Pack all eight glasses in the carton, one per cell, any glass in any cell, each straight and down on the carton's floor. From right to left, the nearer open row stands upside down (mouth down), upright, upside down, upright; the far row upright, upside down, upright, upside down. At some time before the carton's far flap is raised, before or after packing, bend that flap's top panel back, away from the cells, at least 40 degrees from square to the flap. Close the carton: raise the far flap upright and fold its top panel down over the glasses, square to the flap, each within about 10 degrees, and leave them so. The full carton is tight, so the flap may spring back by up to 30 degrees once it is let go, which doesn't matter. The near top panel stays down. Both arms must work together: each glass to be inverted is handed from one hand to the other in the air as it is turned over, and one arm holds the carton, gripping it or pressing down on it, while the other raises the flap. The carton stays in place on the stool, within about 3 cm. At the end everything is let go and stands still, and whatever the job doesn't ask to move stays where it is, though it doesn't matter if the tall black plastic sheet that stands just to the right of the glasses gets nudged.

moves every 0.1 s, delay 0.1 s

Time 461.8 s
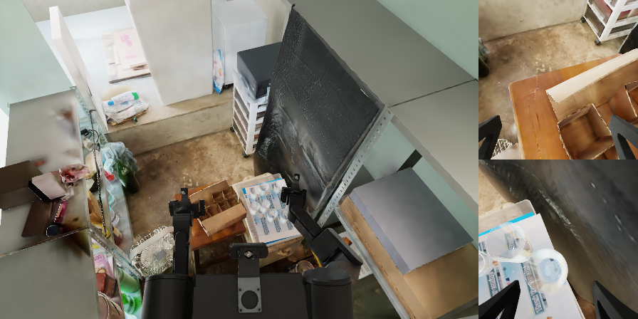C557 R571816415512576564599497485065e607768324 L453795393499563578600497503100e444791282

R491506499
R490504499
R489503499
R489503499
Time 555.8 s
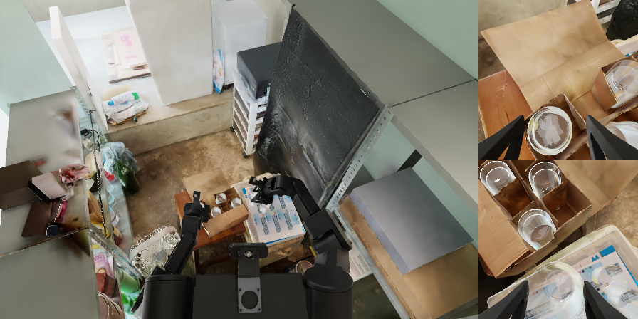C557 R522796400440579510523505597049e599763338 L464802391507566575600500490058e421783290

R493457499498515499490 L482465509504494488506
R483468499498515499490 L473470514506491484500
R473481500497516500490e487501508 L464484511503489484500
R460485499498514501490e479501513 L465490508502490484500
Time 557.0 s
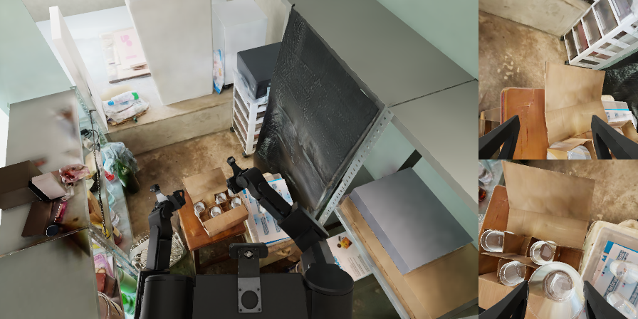C557 R499779405461587531578513561049e579762348 L438788398520553582581444517066e422784285

R488501501498503500490e499484515 L486498503500496494500
R500501504 L489498503500497495500
R507505506 L491496504501497494500
R508509505 L488494505501496494500
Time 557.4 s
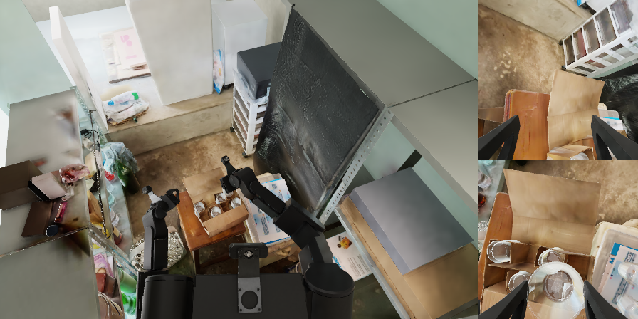C557 R493779405463587531580514558049e575758352 L433789399520551584574436521066e423784284

R508508504e511490505 L491494505502497494500
R508508504e513487507 L491493505502497495500
R513506507501500497490 L491495504501497495500
R514506507 L491494505501497495500
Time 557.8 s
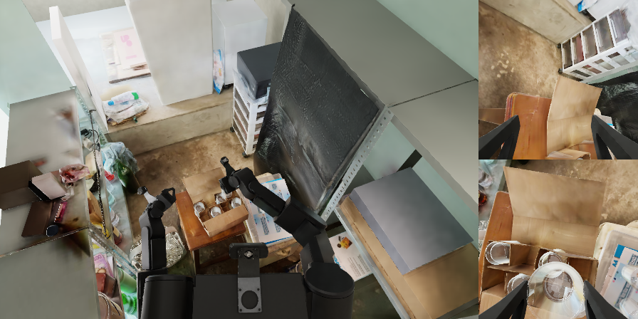C557 R493781406462587530579515559049e576756353 L430788399520549585569431523066e424785284

R511506504 L493495504501498497500
R510505502 L497496503
R509504501e509494502 L499496502
R509503501e509494502 L499496502
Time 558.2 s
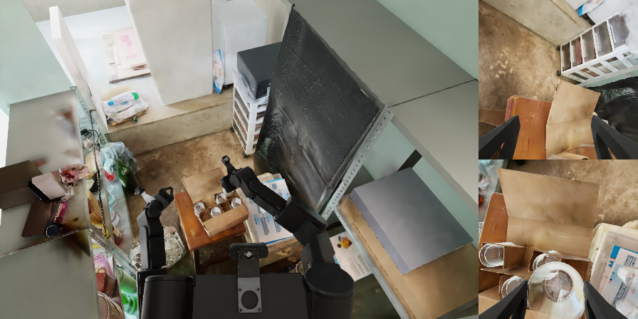C557 R493782407462587530580514559049e577755354 L428788400520548585567429524066e425785285

R511502503 L499496502
R510500503 L499496502
R508501502 L500497502
R504500501
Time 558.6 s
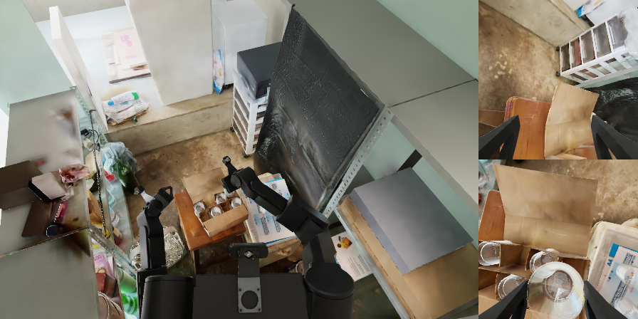C557 R495783407463588530580514558049e579754354 L428787400520548585566429524066e425785285

hold
hold
hold
hold
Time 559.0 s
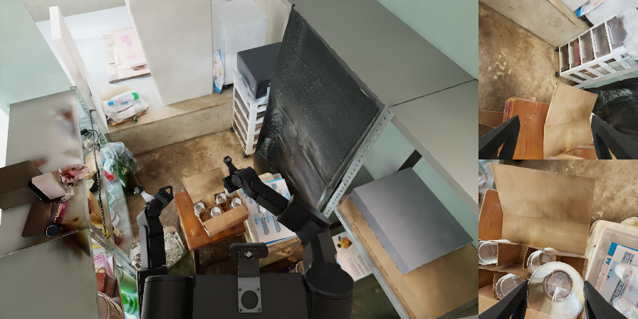C557 R496783408463588530580514558049e579754354 L428786400520548586566429524066e425785285

R501506501
R502514502500501501490
R503519502
R506523502497502501490
R506520502497501501490
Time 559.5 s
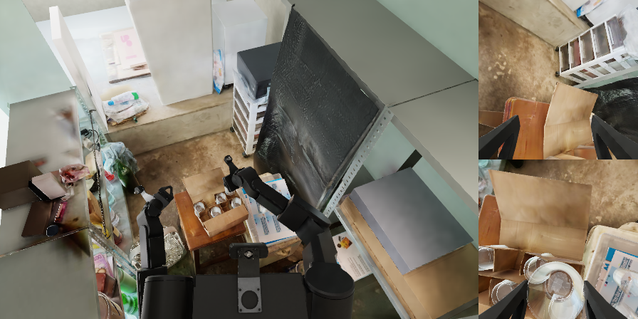C557 R496784410462586532580514558049e580754354 L428786400520548586566429524066e425785285

R506518503497501500490e503499499
R506514505e502497502
R507512506
R500506507
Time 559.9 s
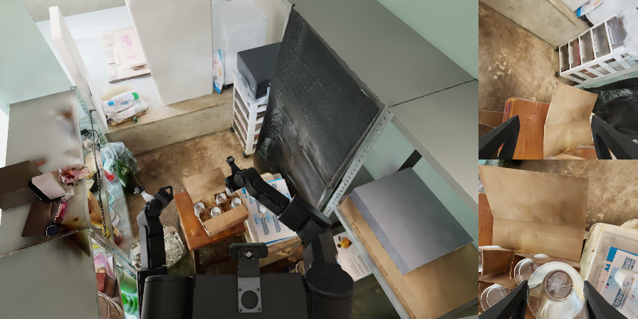C557 R497789412461587530580516557049e580754354 L428786400520548586566429524066e425785285

R495504506
R492505503
R494508503
R495510499501499500490
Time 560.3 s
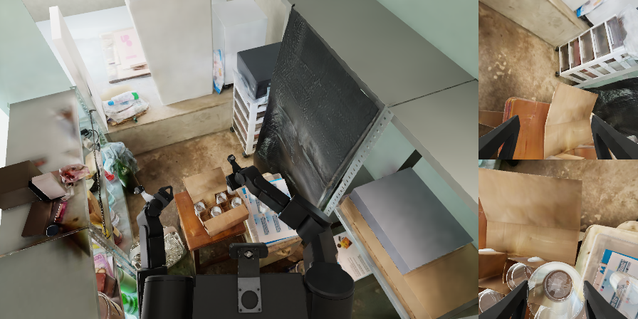C557 R498790414461587531581516557049e580753354 L428786400520548586566429524066e425785285

R497511496502498500490
R499512492502497500490
R497511491
R500514490501498499490
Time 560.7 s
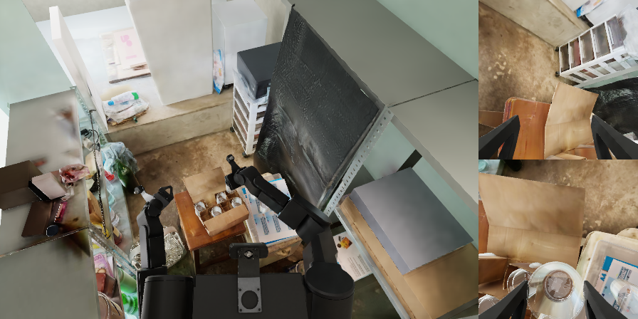C557 R497790415459585533579515559049e580753354 L428786400520548586566429524066e425785285

R500515488503497499490
R500516487502497499490
R500516487
R500516488
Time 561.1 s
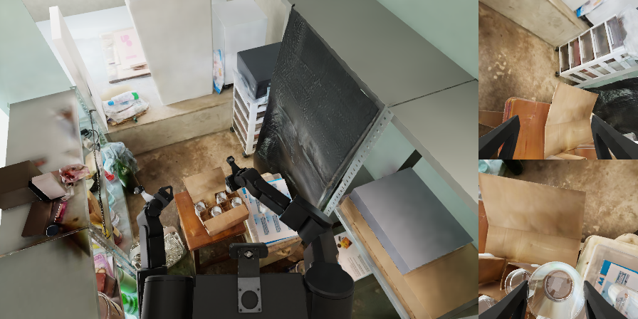C557 R497791415458583537578513561049e581754354 L428786400520548586566429524066e425785285

R500516489
R499515489
R499515489
R499515489
R499514490
R499513490
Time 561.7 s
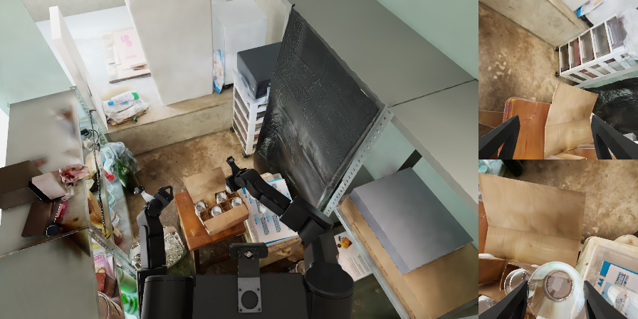C557 R497791415458582538578512561049e582755353 L428786400520548586566429524066e425785285

R498512491
R497512491
R497512491
R497512491
R497512491
R497512491
R497512491
R498512491
R497512491
R497512491
R498504493
R498496495
R499488498
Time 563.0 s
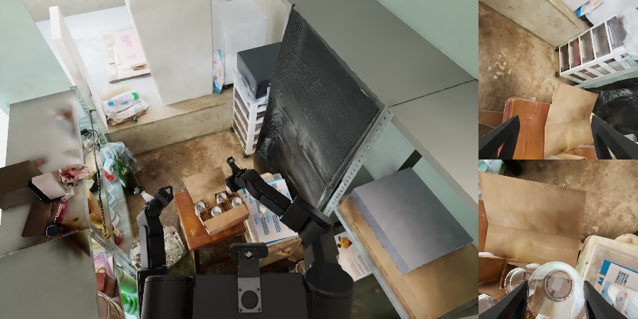C557 R497791414458583537578512561049e582755353 L428786400520548586566429524066e425785285

R499480502
R495472495499501501490
R492466488498503501490
R487465486499501502490
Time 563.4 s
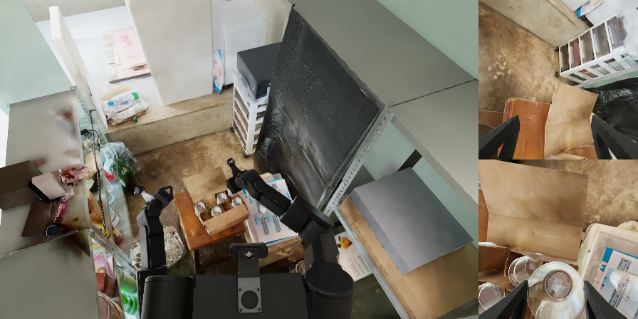C557 R498790410462587531580514559049e582755353 L428786400520548586566429524066e425785285

R486471490500501502490
R488476493501501502490
R490480498e498488509
R490486503503499502490e499487510
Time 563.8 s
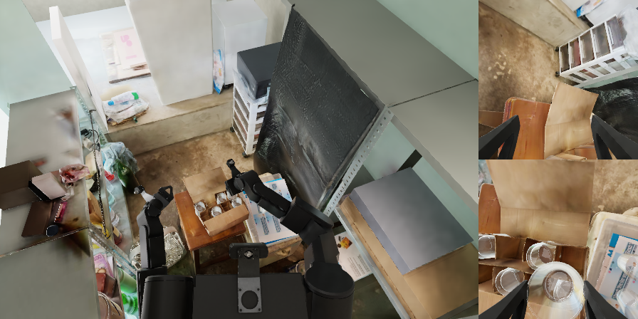C557 R498786404464589529582516555049e582754353 L428786400520548586566429524066e425785285

R494489509503498501490
R498488514503500501490
R500491514
R500493514
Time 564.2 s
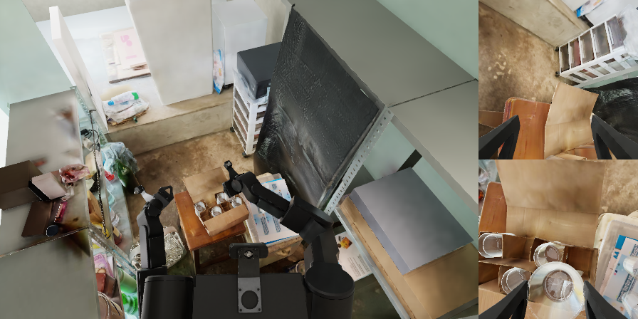C557 R496786403463588528581516557049e581753354 L428786400520548586566429524066e425785285

R500493513
R499491512e501489507
R499489510e501489507
R501487510
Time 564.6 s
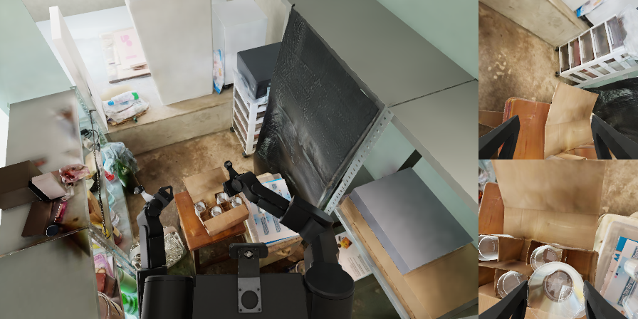C557 R495788404462588528580517557049e581753354 L428786400520548586566429524066e425785285

R502485512503501501490
R501486511503501501490
R501486511503501501490
R501489509
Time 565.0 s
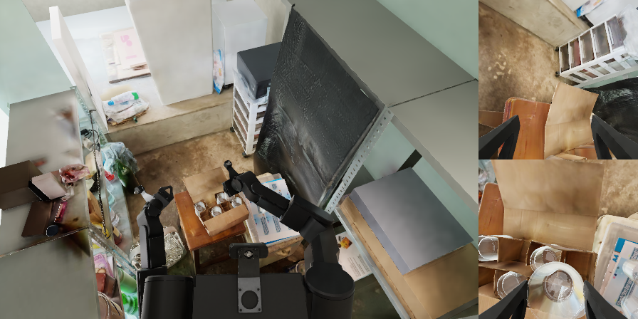C557 R495787405462588529580516558049e582752355 L428786400520548586566429524066e425785285

R501494504
R501498502
R501498502
R500498502
R500498502
R500498501
hold
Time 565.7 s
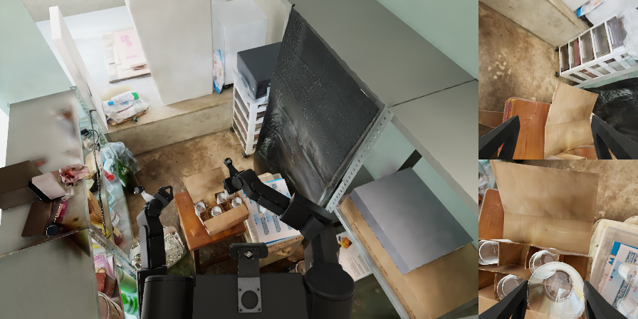C557 R496785407462588530580515557049e582751356 L428786400520548586566429524066e425785285

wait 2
R502505502
R504510505
R507514507
R509516507
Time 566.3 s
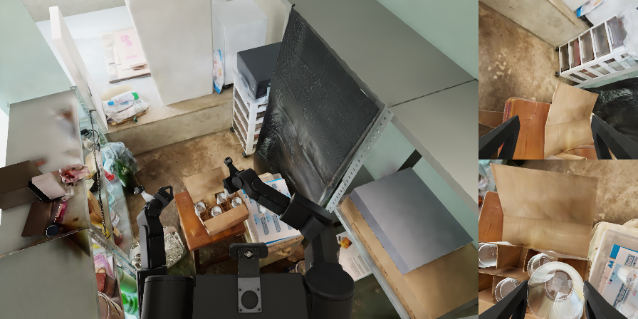C557 R496786408461587531580515558049e582751356 L428786400520548586566429524066e425785285

R506514505
R505512502
R502510500
R501509500
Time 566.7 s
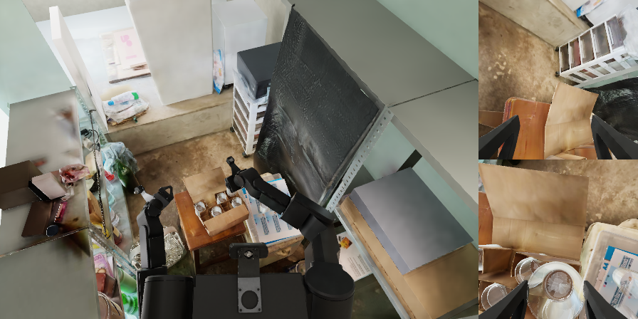C557 R498789411462587531581515557049e582750356 L428786400520548586566429524066e425785285

R499507501
R497504501
R496503502
R495502502
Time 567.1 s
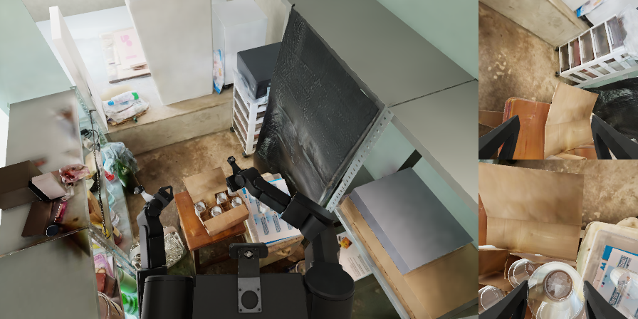C557 R499790412463588531581515556049e582750356 L428786400520548586566429524066e425785285

R496502503
R496502503
R496502504
R496502504
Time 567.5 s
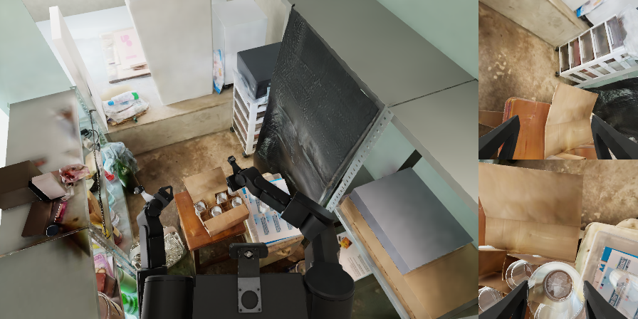C557 R499791413462588530581515557049e582750356 L428786400520548586566429524066e425785285

R495503503
R495504502
R494505501
R494506500
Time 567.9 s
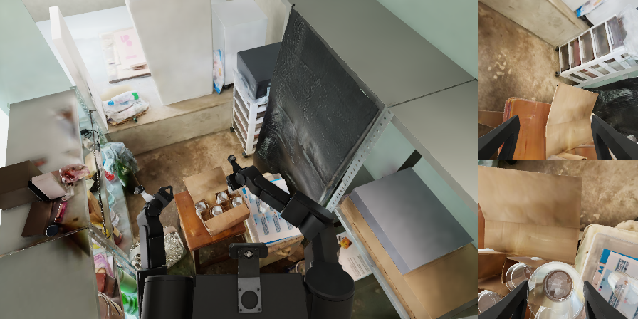C557 R499791415462587531581515557049e582750356 L428786400520548586566429524066e425785285

R496508498500499500490
R497511495501498500490
R499513493502498500490
R498512490
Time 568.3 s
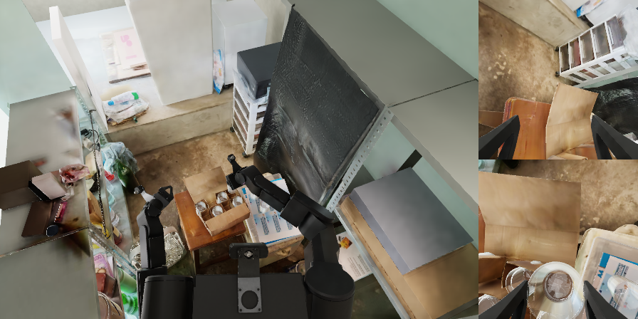C557 R498791416461586533580515558049e582750356 L428786400520548586566429524066e425785285

R498514488502496500490
R499517487503495500490
R500517486501497499490
R500516487
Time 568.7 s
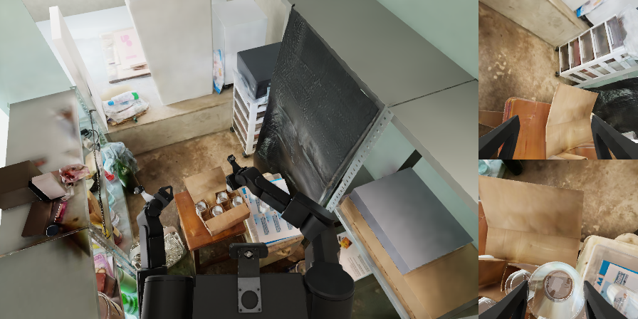C557 R498791416458583536578513561049e583751356 L428786400520548586566429524066e425785285

R500516487498498498490
R499516488498498498490
R499516488498499498490
R500516488
R499515488498498498490
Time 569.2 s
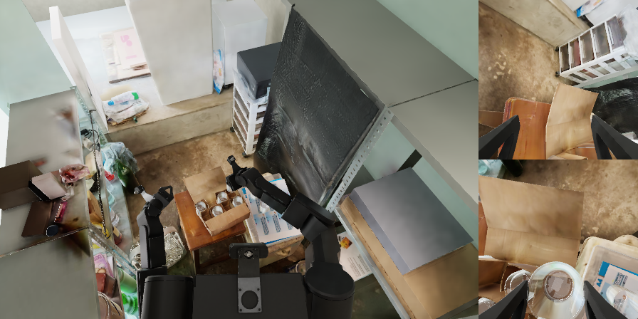C557 R498791416458583537578513561049e583751355 L428786400520548586566429524066e425785285

R499514490498498498490
R498513491
R498513491
R498513491
R498513491
R498513491497499499490
R498513491
R498513491
R498513491
R498513491
R498513491
R498505493
R499496495
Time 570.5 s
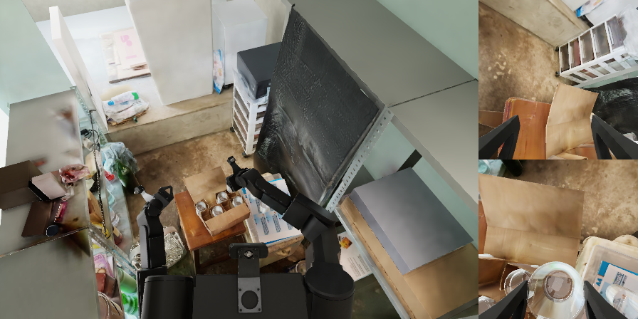C557 R498791415458583538578512562049e583751355 L428786400520548586566429524066e425785285

R499488497
R498481501
R495474498500501501490
R492467491499503501490
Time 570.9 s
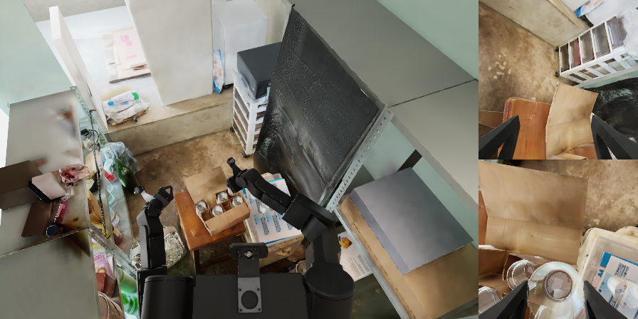C557 R499791412461586533578513561049e584751355 L428786400520548586566429524066e425785285

R488467487499502502490
R487470490500501502490
R488475492500501502490
R489478497
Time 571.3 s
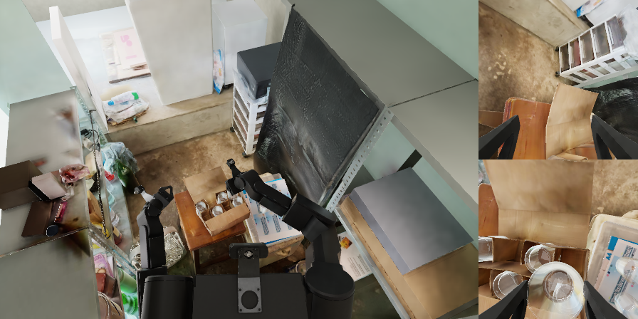C557 R499787406463589528581516556049e584751355 L428786400520548586566429524066e425785285

R492484504503499502490
R494489508503499501490
R496492510e499489507
R497493511e499489507
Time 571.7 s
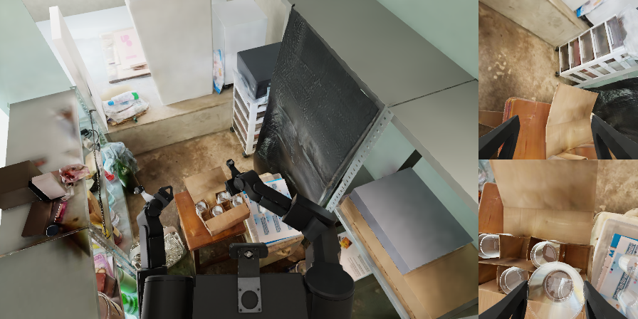C557 R498786404463588528581516556049e583751355 L428786400520548586566429524066e425785285

R498493513
R499492515503501501490
R498490512
R497488509
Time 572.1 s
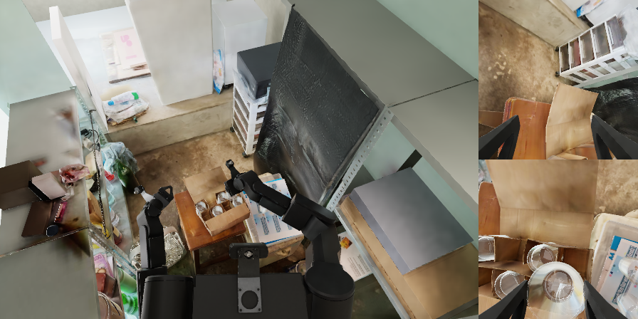C557 R498788406463589528581516557049e583750356 L428786400520548586566429524066e425785285

R496487508
R496487508
R496487508
R496487508
R497488507
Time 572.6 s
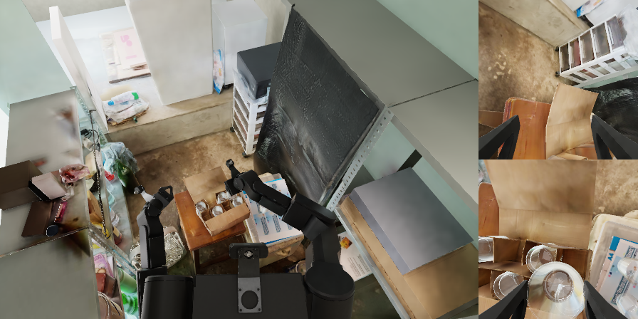C557 R498787406463588529581515557049e583750356 L428786400520548586566429524066e425785285

R498493505
R499497502
R500498501
R499497501
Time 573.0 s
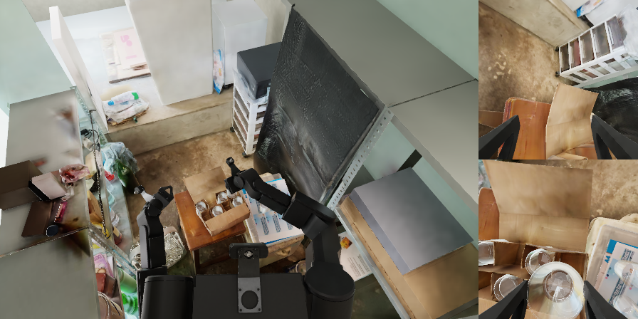C557 R498786408463588530581515557049e583749357 L428786400520548586566429524066e425785285

R499497501
R499498501
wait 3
R498503502
R497506505
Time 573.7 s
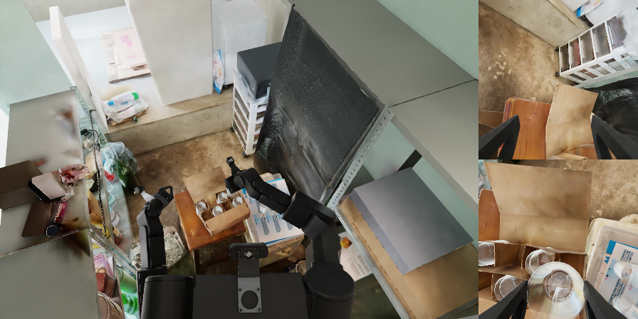C557 R498785408463588530581515557049e583748357 L428786400520548586566429524066e425785285

R498509508
R498509508
R499507506
R499504504
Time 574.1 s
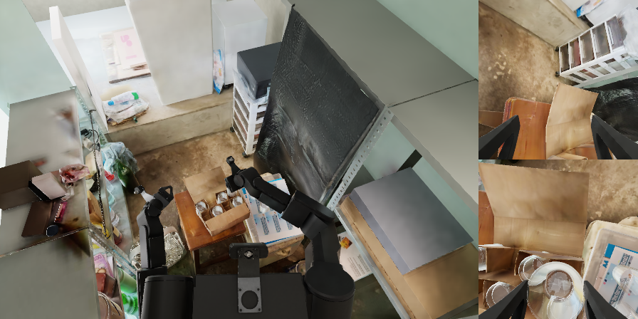C557 R498788411463588530581515557049e582749357 L428786400520548586566429524066e425785285

R498504502
R497504502
R499503503
R499501504
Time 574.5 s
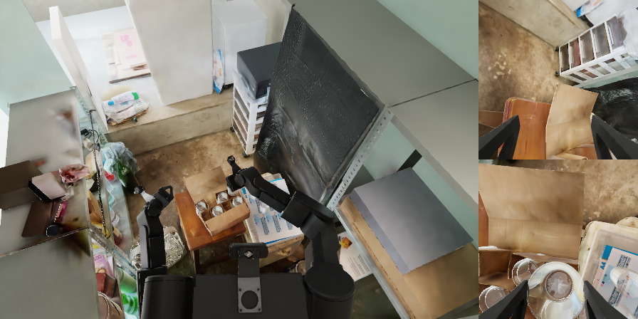C557 R499790412463588530581515556049e582749357 L428786400520548586566429524066e425785285

R500501505
R500501506
R498501505
R496501503
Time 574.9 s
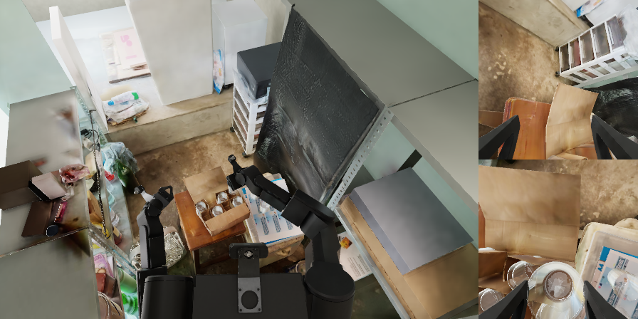C557 R499790414463588530581515556049e582748357 L428786400520548586566429524066e425785285

R496501503
R496502503
R496502503
R496502503
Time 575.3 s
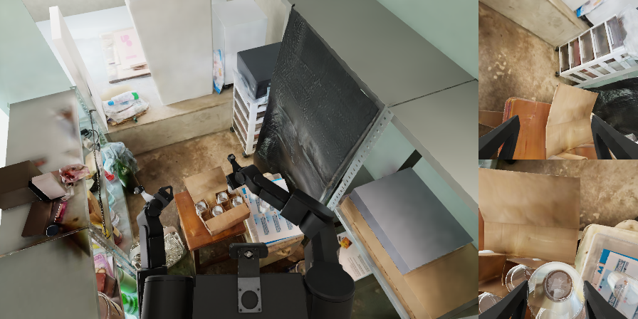C557 R499791415463588530581515557049e581748358 L428786400520548586566429524066e425785285

R497503503
R497504502
R499507499501498500490
R501509495502497500490
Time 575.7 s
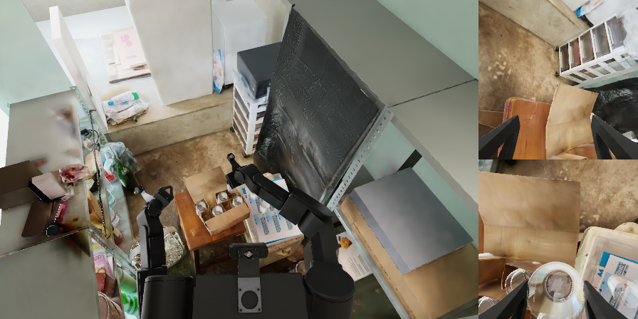C557 R498791417462587531581515557049e580748358 L428786400520548586566429524066e425785285

R503511492502498500490
R504512491502498499490
R503514489502497499490
R506517488503497499490
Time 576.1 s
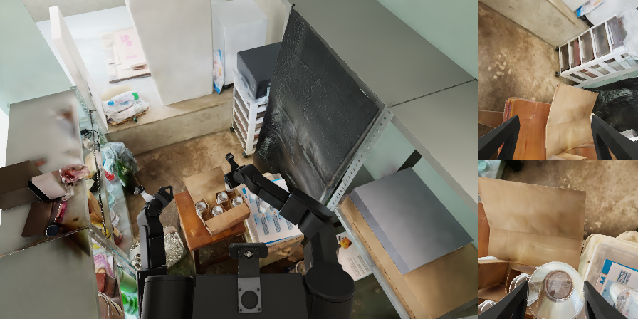C557 R496790417459585533579515560049e581748358 L428786400520548586566429524066e425785285

R507518487502498499490
R507516488
R506516490499499497490
R506516491499499497490
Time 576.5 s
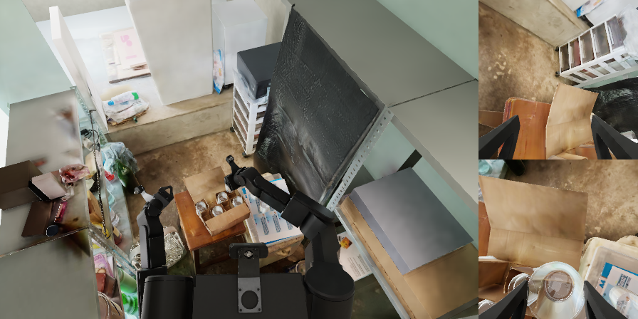C557 R496791416457583536578513562049e582749357 L428786400520548586566429524066e425785285

R506516491499499497490
R506516491498499498490
R506516491498499498490
R506515492
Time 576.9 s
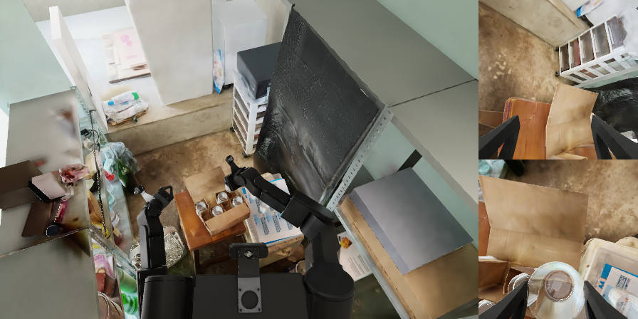C557 R496791416457582536577513562049e582749357 L428786400520548586566429524066e425785285

R504513492
R503512493
R503512494
R502512494
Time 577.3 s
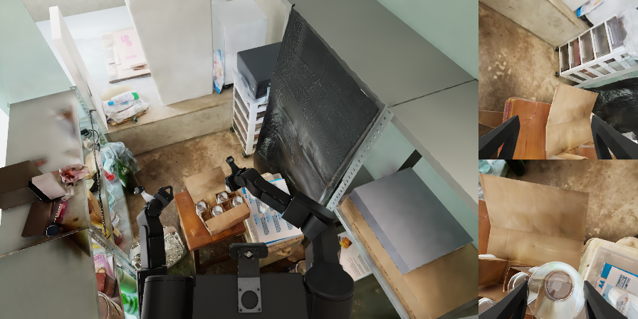C557 R496791415457582537577512563049e583750356 L428786400520548586566429524066e425785285

R502512494
R503512494
R502512494
R503512494
R503512494
R502512494
R502512494
R502504495
R501496496
R500488498
R499480502
R496473496499501499490
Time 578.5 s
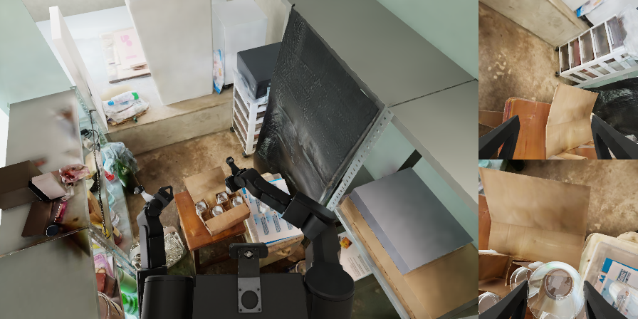C557 R497791414459584534577513562049e583749356 L428786400520548586566429524066e425785285

R494467489498503500490
R488464487500501502490
R488468490501500502490
R490474495500501502490
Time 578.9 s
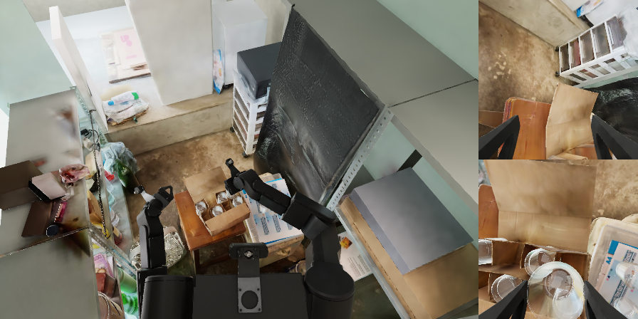C557 R497787407463588529580515558049e583749356 L428786400520548586566429524066e425785285

R492481503502500502490
R493485509504499502490
R496488511503499502490
R496490512503500502490
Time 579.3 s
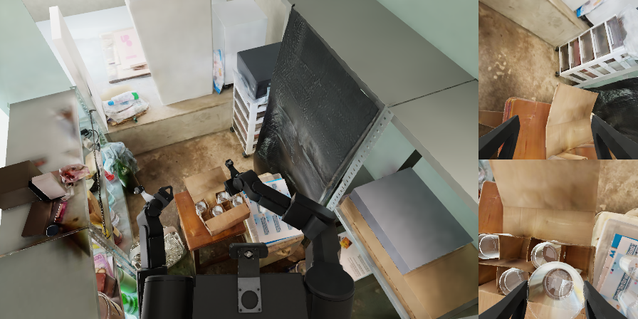C557 R497786405463589527581516557049e583749356 L428786400520548586566429524066e425785285

R498492514503501502490
R498493513
R497491511e498491506
R496489509e498491506
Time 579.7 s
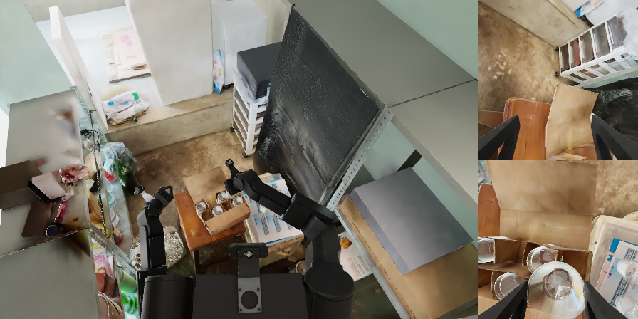C557 R497787407463588529580515557049e583749356 L428786400520548586566429524066e425785285

R496488507
R497483511
R498483511
R497483511
